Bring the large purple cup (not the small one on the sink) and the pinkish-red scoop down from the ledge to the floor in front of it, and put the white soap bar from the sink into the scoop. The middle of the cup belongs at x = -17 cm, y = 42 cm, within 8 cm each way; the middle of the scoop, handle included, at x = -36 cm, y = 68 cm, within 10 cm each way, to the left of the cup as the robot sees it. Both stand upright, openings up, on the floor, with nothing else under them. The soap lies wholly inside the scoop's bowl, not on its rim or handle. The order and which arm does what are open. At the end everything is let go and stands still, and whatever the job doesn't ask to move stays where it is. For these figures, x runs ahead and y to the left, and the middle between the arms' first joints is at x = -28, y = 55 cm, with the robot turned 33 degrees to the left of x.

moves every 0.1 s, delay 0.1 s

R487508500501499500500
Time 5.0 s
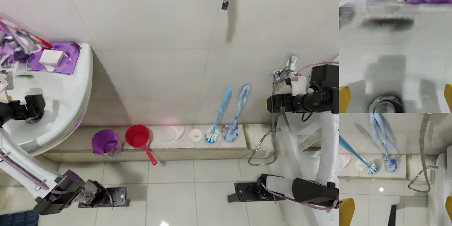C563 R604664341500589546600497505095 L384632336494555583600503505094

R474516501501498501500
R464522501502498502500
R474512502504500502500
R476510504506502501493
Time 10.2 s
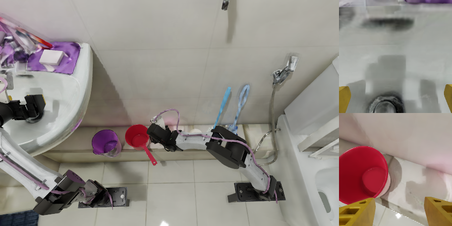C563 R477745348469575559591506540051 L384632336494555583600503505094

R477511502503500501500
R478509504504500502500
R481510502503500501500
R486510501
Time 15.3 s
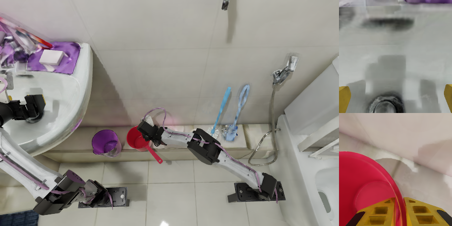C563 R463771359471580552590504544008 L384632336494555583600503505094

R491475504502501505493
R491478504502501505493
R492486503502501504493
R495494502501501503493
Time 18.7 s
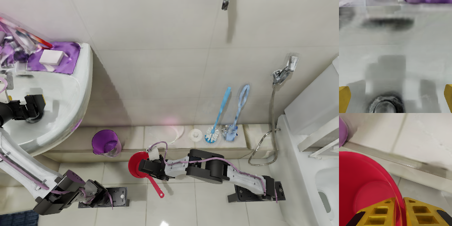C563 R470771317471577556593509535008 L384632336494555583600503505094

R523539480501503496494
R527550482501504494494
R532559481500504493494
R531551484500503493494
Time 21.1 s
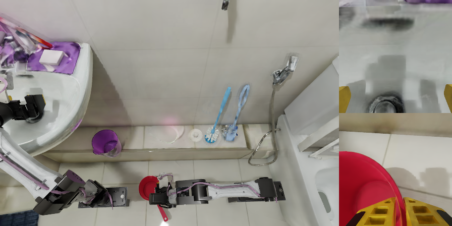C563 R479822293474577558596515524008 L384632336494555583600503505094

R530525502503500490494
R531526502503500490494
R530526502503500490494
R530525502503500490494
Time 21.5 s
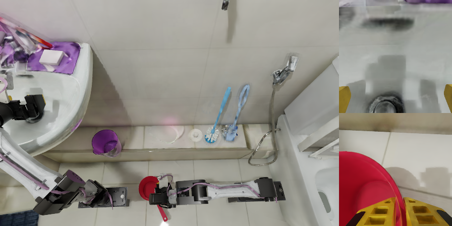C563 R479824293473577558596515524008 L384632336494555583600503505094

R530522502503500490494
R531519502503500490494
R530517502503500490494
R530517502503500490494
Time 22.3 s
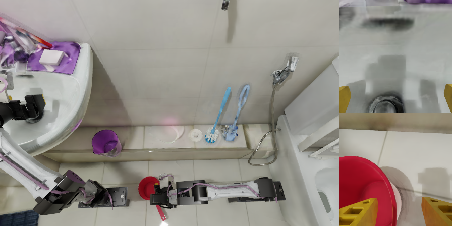C563 R481828293475577559596513524048 L384632336494555583600503505094

R517509500501500494509
R507503500
R502500501
hold
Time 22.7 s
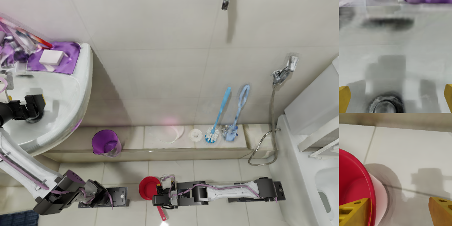C563 R486830293480577560597507524060 L384632336494555583600503505094

hold
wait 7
R498488499 L507485500505500500500
R497476498 L514469501510500500500
R497457493 L524449502516500500500
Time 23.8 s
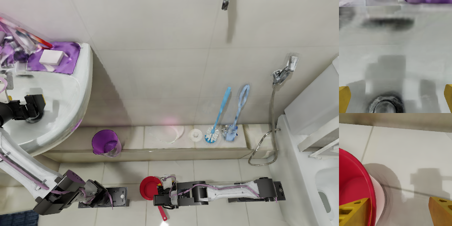C563 R489831293482578560597504524060 L384631336494554584600502506094

R488439487499499504500 L533432503521501501500
R485426485499499507500 L545432512518502501490
R486424485498498508500 L550439521514502500490
R495436494497497507505 L539461524506500498487
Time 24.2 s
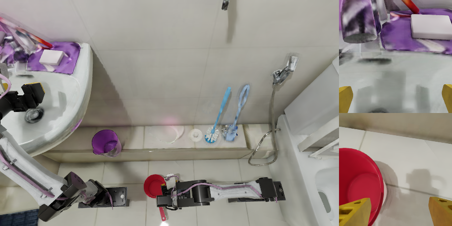C563 R495816291486579560597499525060 L395614338495540592600504503087

R502449503496496505505 L520483524499495496492
R506459508495495504500 L506499523494492496495
R507463512494494503500 L499506515493492496500
R504461514493493504500 L497505505495493498500
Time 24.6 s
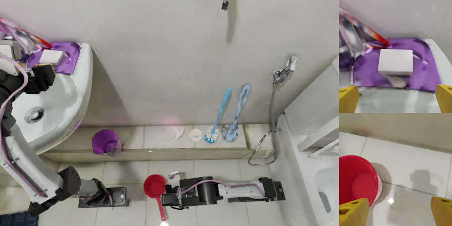C563 R503801292486580558596497528064 L406605347499537593600503500077

R501460514493492504500 L495503497498494499500
R499459513493491505508 L497501496499496499500
R500460512494491505508 L499499497
R503462512494490504500 L500498497
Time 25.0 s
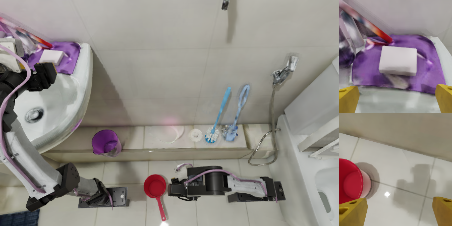C563 R512791297487584553595495532070 L404607348495541591600502504077

R504462513494490503500 L500497497
R504462514494490503500 L500498499
R504462515494490503500 L501498499
R506463514495490503508 L501498499
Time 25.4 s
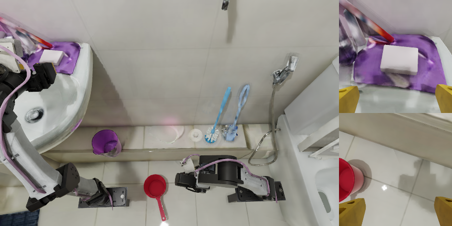C563 R521781302486587547593495537072 L404606347494541591600502506077

R508464514495489503508
R510464514495489502505
R512464515494489501505
R513464515494489500500
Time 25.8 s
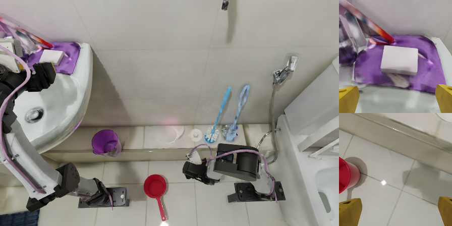C563 R529771307485590542591496542080 L404606347494540591600502506077

R515466513494488499500
R517467512494488498500
R520468511494488498500
R521468512494488498500
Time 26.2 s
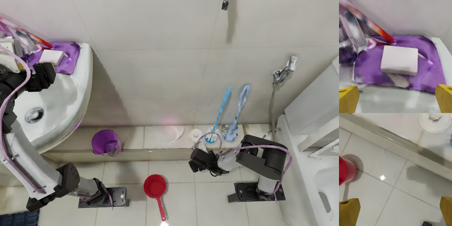C563 R536760313485592537588496547083 L404606347494540591600502506077

R522468511494487498508
R521470510494487497508
R519472508494487497500
R511477505495489499500
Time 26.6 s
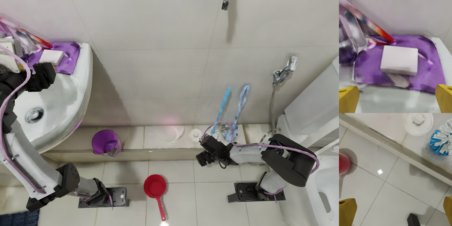C563 R545752317486594532586495551090 L404606347494540591600502506077

R505478507496490501500
R501478508498491502500
R499478510499492503500
R496478510500493504500
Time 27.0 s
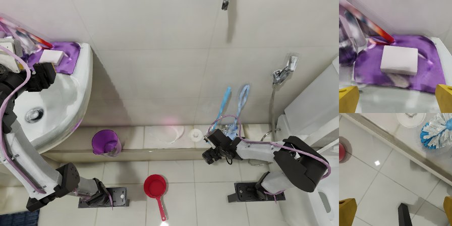C563 R553747318490596526582494557091 L404606347494540591600502506077

R494480510500494504500
R493482509500494504500
R493482510501495505500
R493482510501496505500
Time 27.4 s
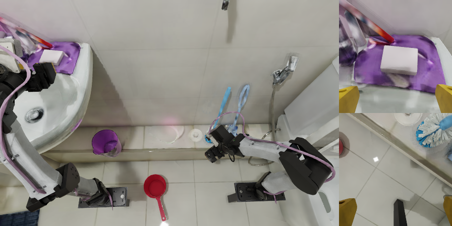C563 R556745319491597523580493560091 L404606347494540591600502506077

R493481511502496506500
R490482511502496506500
R488484510503497506500
R486486509503497506500
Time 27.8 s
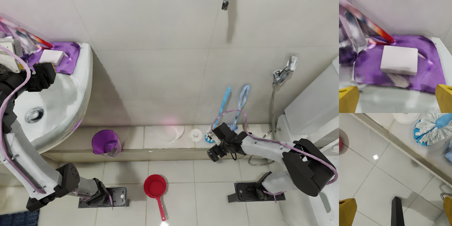C563 R558743319492597521579493561091 L404606347494540591600502506077

R486487509503497507500
R486487510503498507500
R486486510503498507500
R487488509503498506500
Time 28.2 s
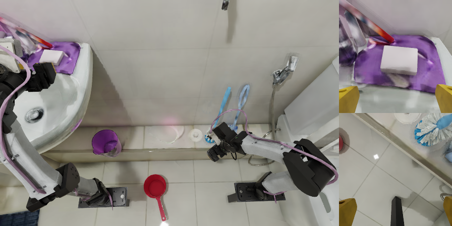C563 R558743319491597521578494562091 L404606347494540591600502506077

R492492506502499504500
R496497503
R498500502
R499500502
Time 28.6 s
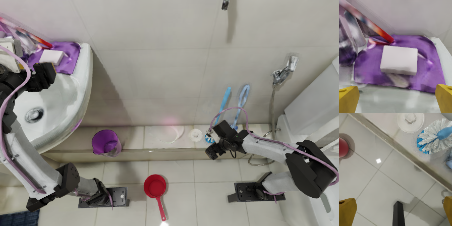C563 R555740321486596523577496563091 L404606347494540591600502506077

hold
hold
hold
hold
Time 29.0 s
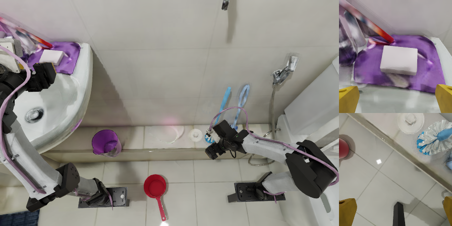C563 R555739322486596523578496563091 L404606347494540591600502506077

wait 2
L500505511
L501509522
L499514532
L494514538501497501500
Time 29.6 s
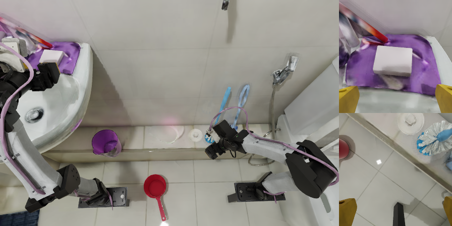C563 R554739322485596523578496563091 L407608350497541591600501502077

L490512535502496502500
L490508530503495502500
L489506524503495502500
L490506520503496501500
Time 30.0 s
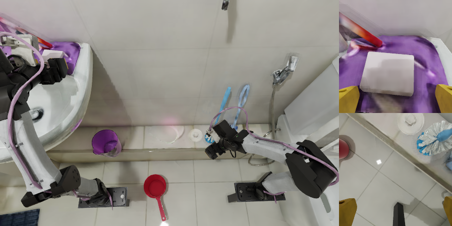C563 R554739322485596523578496563091 L408613358498543590600501502077

L490504514503496501500
L492502510502496501500
L494501506501497501495
L494500505501497501495
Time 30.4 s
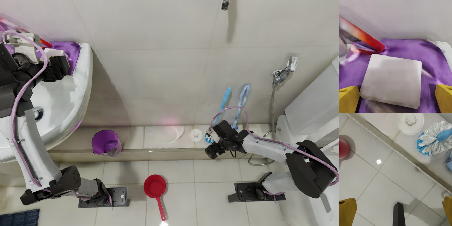C563 R554739322485596523578496563091 L406615362497541591600502503076

L494500504501497501490
L494500504501497501490
L495501504500498500490
L497502503500499500490
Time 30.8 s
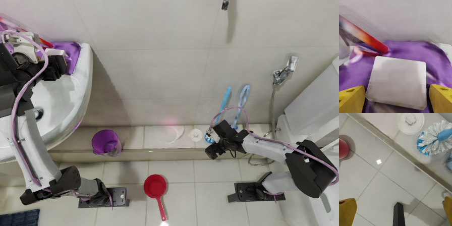C563 R554739322485596523578496563091 L406614362495540591600502504064

L498502502500499500490
L498502502500500500495
L499502501499500500495
L501495500501500500495
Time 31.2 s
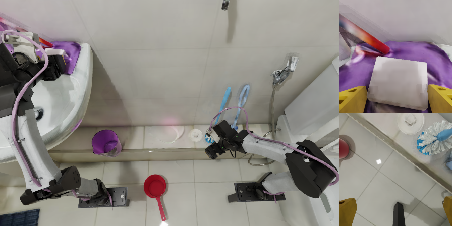C563 R554739322485596523578496563091 L405614362494540592600502505061

L502489498502500500505
L505488498
L508489498
L510493498501500500500
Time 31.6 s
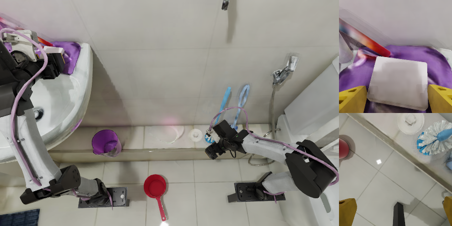C563 R554739322485596523578496563091 L405612363494538592600502506061

L509495499
L507495499501499500500
L504495498
L501496497
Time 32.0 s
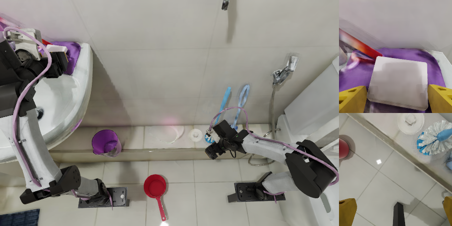C563 R554739322485596523578496563091 L408611363494538592600503505061

L500496497
L501496497
L501496497
L501496497
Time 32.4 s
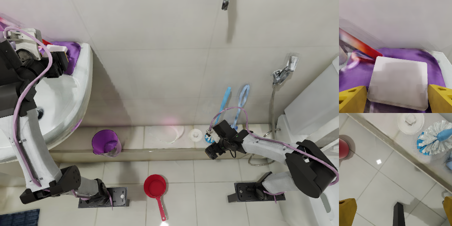C563 R554739322485596523578496563091 L408611363493538592600502506061

L501496497
L501496497
L501496498
L501497498
L501497499
L501498499
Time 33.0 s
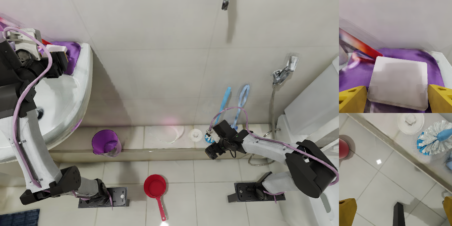C563 R554739322485596523578496563091 L409611362493537593600503506061

L501498500
hold
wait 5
L501501500501506499500
L502501499501511499500
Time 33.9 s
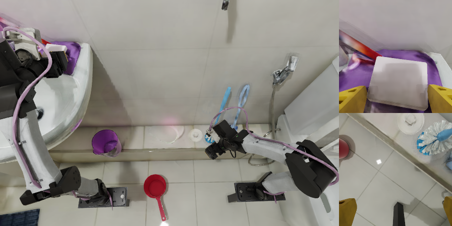C563 R554739322485596523578496563091 L409610362494536593600503506061

L504502499502518499500
L505502499503522499500
L509504501504526499500
L512505502504528499500
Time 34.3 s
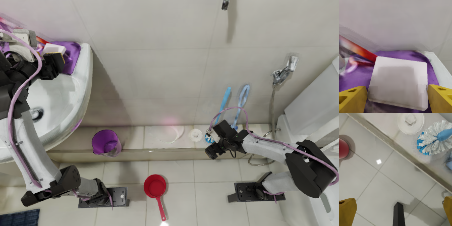C563 R554739322485596523578496563091 L409609361503534594600501496061

L512508504503530499500
L511510505502530499500
L510510503502529499500
L512509498502528498500
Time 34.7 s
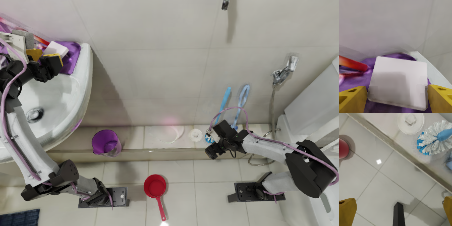C563 R554739322485596523578496563091 L410608361528529591595502470061

L511511495501522498500
L510513495499517498500
L508515496498512498500
L504513498497508498516
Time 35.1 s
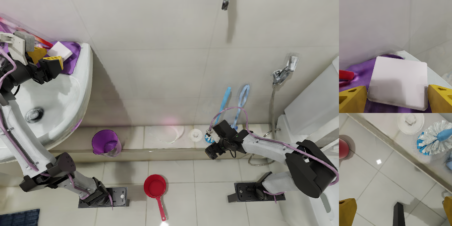C563 R554739322485596523578496563091 L413609360543527586589503454061

L501511499497505497516
L499511500497504497510
L498511501497503496500
L497511501496503496500
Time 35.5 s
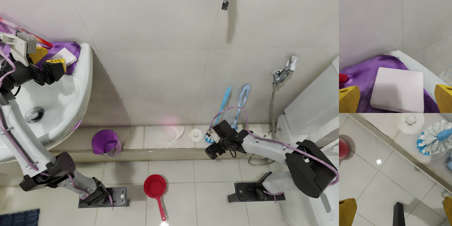C563 R554739322485596523578496563091 L414610359547527584586505450075

L497511502496502496500
L497510502496502497500
L499507501497501498500
L500504500
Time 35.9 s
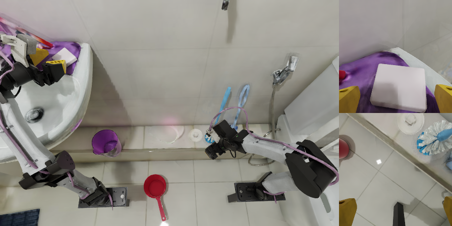C563 R554739322485596523578496563091 L414612359549528583586502448075

hold
hold
hold
hold
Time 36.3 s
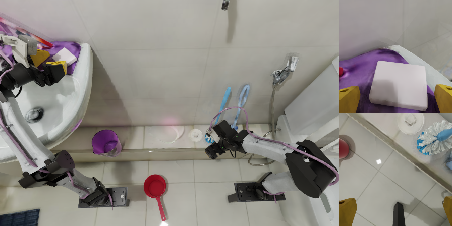C563 R554739322485596523578496563091 L413613359550529582585500448075

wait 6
L495491494504496498500
L491484488507493497500
L494480484508486496500
L500474483510482498500
L505476488509478500500
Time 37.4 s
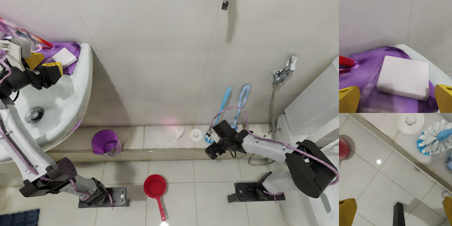C563 R554739322485596523578496563091 L411611356543525587590498456075

L504479495508474501500
L502487502505472500500
L497493505503469499500
L493496505503467499500
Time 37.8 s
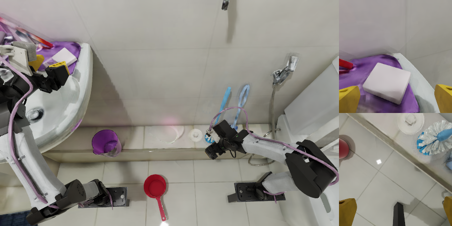C563 R554739322485596523578496563091 L417606352526520595596502473075

L492496504503465499500
L490496501503464500500
L489494499503463500500
L487495498503462500500
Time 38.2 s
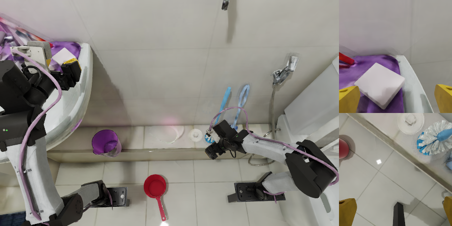C563 R554739322485596523578496563091 L423606352504520598600503495075

L486496497503462500500
L485496495504461500495
L485496494504461500495
L486495494504461499500
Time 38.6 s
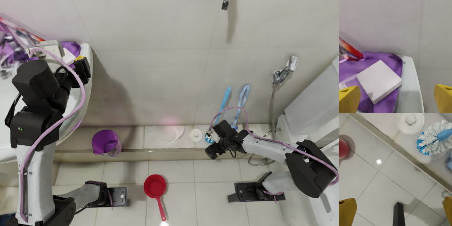C563 R554739322485596523578496563091 L426606353478519596598505521073

L487493492504462499500
L484494489504469499500
L485496487503471500500
L488497486503473501500
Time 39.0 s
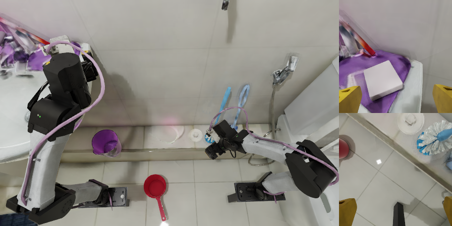C563 R554739322485596523578496563091 L427605353454517587589504546071

L495496488503476501500
L496500489502476501500
L496502489501475501500
L496501488501478502500
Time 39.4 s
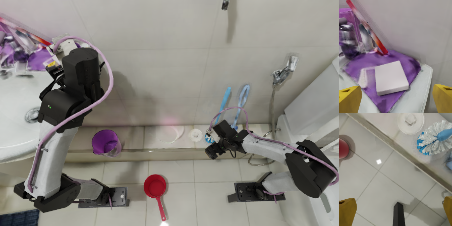C563 R554739322485596523578496563091 L427603352439516577579502562071

L494503488500484503500
L491505487499489504500
L491502488499492504500
L493499491501494503500
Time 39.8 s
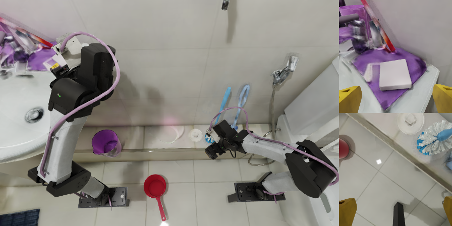C563 R554739322485596523578496563091 L427604352430517570571502571071

L495498492501495503500
L497499495501496503500
L498499497500497502500
L499500498
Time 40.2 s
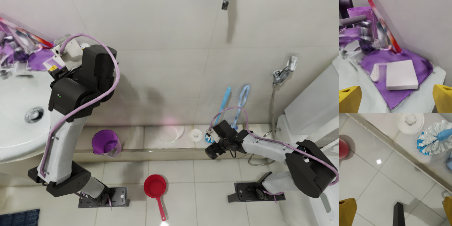C563 R554739322485596523578496563091 L426604350427515567568503573071

hold
hold
L502501503
L502501503
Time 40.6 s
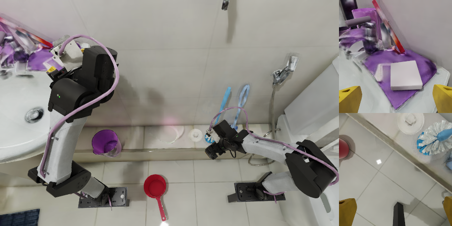C563 R554739322485596523578496563091 L425603349426514566567503575071

L502501502
hold
hold
hold
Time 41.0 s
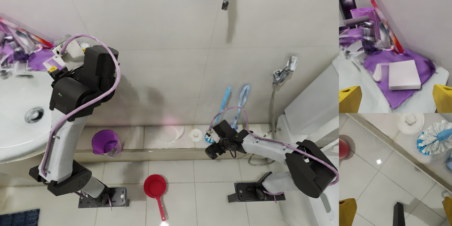C563 R554739322485596523578496563091 L426604349426514566567504574071

hold
L494506509497501496500
L489513518493502493500
L484520526490503489500
L483527530487504488500
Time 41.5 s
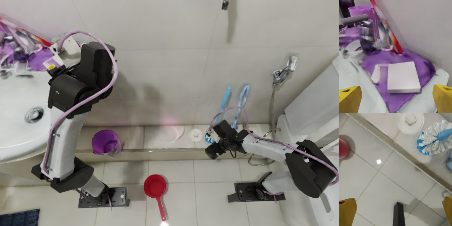C563 R554739322485596523578496563091 L423604352426518565566502575071

L488528526488506490500
L491528521489506492500
L493524514492505495500
L493515511497504496500
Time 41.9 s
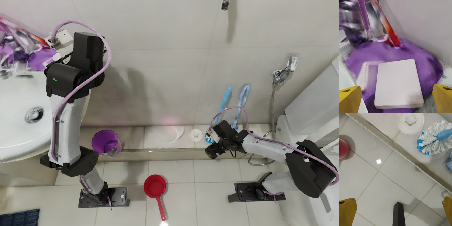C563 R554739322485596523578496563091 L418612361429531563567505574071

L495506506500504497500
L497496501504503497500
L498491499505502498495
L497493498504502499495
